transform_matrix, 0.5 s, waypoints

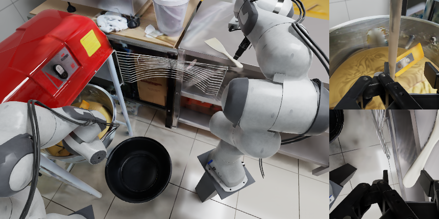R 337 -596 996, 17 9 -98, 53 -85 1, 50. L 470 234 738, 90 23 -38, 25 -97 0, 55. Camera -186 27 1598, 51 -23 -83, -41 -91 0
right matrix: 0.830 0.532 0.166 0.337 0.524 -0.847 0.091 -0.596 0.189 0.012 -0.982 0.996; gripper: 0.050
left matrix: 0.370 0.249 0.895 0.470 0.098 -0.969 0.229 0.234 0.924 0.003 -0.382 0.738; gripper: 0.055

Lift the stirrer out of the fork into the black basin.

right matrix: 0.923 0.307 0.231 0.343 0.299 -0.952 0.070 -0.614 0.242 0.004 -0.970 0.992; gripper: 0.051
left matrix: 0.362 0.281 0.889 0.526 0.102 -0.960 0.262 0.252 0.927 -0.004 -0.376 0.697; gripper: 0.054
